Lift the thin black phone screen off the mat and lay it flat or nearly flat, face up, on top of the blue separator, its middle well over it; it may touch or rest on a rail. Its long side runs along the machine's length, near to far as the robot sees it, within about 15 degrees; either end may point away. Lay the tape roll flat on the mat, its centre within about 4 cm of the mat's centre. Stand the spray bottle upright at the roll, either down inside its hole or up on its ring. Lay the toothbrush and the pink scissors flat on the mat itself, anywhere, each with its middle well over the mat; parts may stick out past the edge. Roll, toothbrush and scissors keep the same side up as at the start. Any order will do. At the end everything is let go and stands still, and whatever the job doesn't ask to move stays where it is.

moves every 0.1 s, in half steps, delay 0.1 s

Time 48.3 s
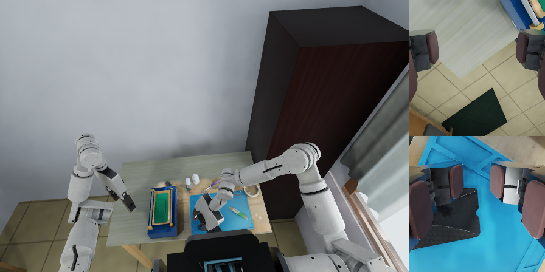C546 R484806367469595510453476585042e576643358 L391751374502600492581493441102e365708343

R507500504500502500500
R505502503500504500500
R504502505
R504500505500504500500e505504503
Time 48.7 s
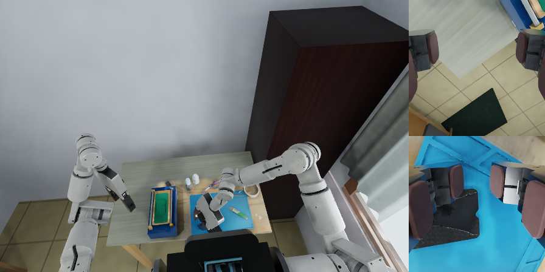C546 R485806368470595511455475586042e576642357 L391751374502600492581493441102e365708343

R503500502
R503500502500502500500
R505502503500504500500
R502502504
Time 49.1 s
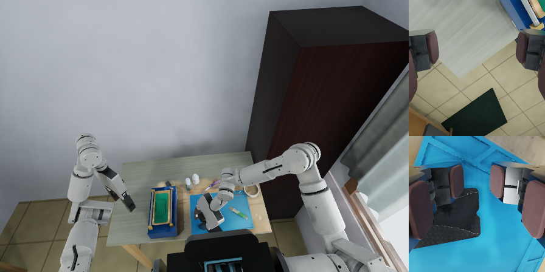C546 R486806369470595512457476587042e576642357 L391751374502600492581493441102e365708343

R502502504
R502500501
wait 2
R493492496
R484482492
